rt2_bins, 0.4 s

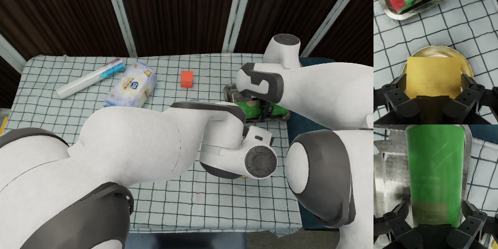R 611 -297 28, -16 -3 -99, -98 -14 16, 85. L 421 -218 47, 32 -13 -94, -38 -92 0, 85. Camera 193 -16 836, 40 0 -92, 1 -100 0

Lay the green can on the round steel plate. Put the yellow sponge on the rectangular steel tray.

0 128 128 128 128 128 128 0 128 128 128 128 128 128 0
